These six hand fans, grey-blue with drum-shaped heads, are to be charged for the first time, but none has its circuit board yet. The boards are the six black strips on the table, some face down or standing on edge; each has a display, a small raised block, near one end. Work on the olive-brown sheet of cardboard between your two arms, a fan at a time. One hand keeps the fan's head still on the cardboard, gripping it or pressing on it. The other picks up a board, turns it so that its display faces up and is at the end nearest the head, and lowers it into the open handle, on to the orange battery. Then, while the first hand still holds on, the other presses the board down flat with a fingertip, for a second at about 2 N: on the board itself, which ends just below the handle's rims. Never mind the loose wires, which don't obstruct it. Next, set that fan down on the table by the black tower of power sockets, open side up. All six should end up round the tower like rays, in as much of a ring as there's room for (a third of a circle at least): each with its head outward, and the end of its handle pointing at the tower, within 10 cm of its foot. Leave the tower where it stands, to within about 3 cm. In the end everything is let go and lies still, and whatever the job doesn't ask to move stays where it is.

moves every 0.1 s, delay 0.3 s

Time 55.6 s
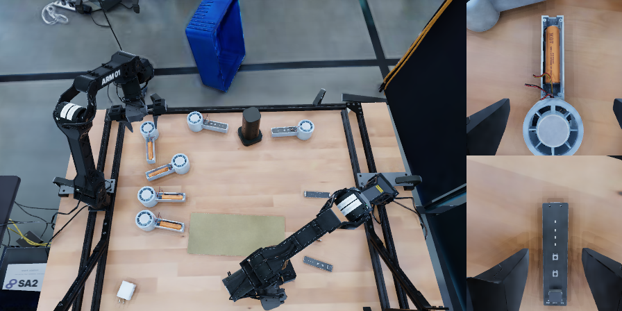C565 R521756262511598482405505470040 L422738386506589456401498483078

R500501501499500500467
R501501501500501499479
R501500500500501500489
R500500500500500500489
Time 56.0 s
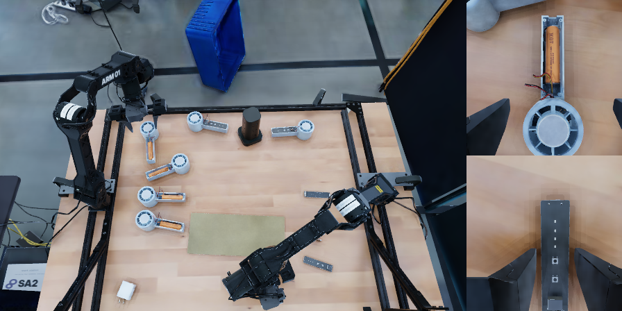C565 R521758262511598482405505470024 L422738386506589456401498483078

R500500500500500500489
hold
hold
hold
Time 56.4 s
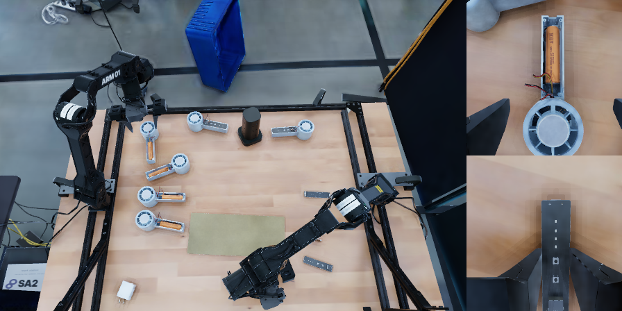C565 R521758262511598481405505470019 L422738386506589456401498483078

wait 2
R500491501500496500490
R501483503500493500490
R503480507500478500490
R504481512500465501490
R506490515501453501490
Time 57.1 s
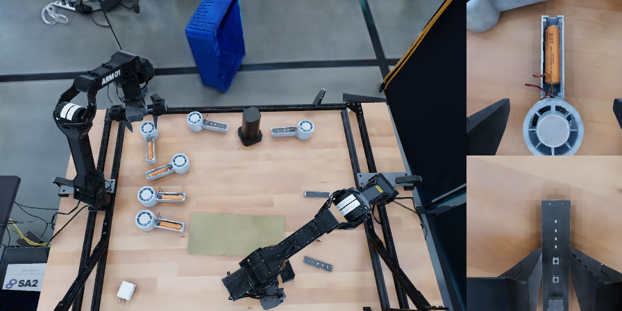C565 R521755262512598482406505466019 L422738386506589456401498483078

R507497516501449501490
R506501517501447500490
R506501517501447500490
R504506514501457501490
